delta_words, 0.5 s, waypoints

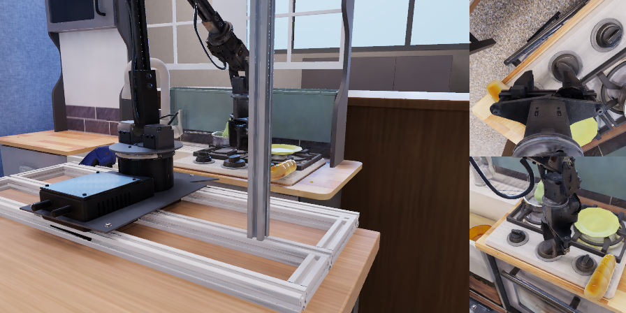R 11 135 743, 0 100 0, -33 0 94, 41. Camera 191, 0 21 98, 100 0 0

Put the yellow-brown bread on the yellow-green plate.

R right 65 down 7 near 63 ccw 32 open 6
